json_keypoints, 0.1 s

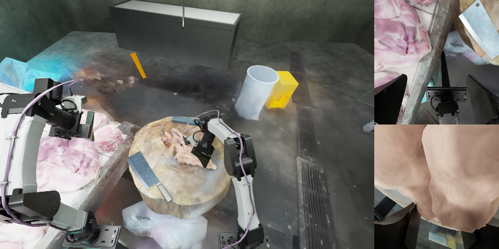R 350 -157 35, -27 23 -93, 89 -31 -33, 52. L 270 356 305, 47 1 -88, 0 -100 -1, 87. Camera -126 -62 825, 69 1 -73, 5 -100 2
{"right": {"points": [381.9, -185.3, 147.0, 317.9, -146.3, 46.8, 381.6, -168.3, 23.0]}, "left": {"points": [212.7, 354.6, 410.1, 269.4, 302.4, 303.7, 269.9, 409.4, 305.3]}}

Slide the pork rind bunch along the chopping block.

{"right": {"points": [393.4, -201.3, 161.0, 352.0, -191.0, 47.8, 381.8, -192.9, 40.9]}, "left": {"points": [212.7, 354.6, 410.2, 269.4, 302.4, 303.8, 269.8, 409.4, 305.3]}}
